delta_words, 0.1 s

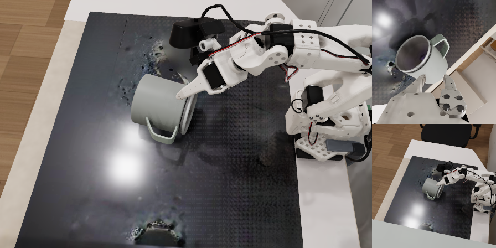R 7 399 259, -63 78 5, -63 -47 -61, 28. Camera 526, 0 89 45, 100 0 0

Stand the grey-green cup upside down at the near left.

R left 10 down 2 near 11 tipaway 3 ccw 6 tipright 4 close 1
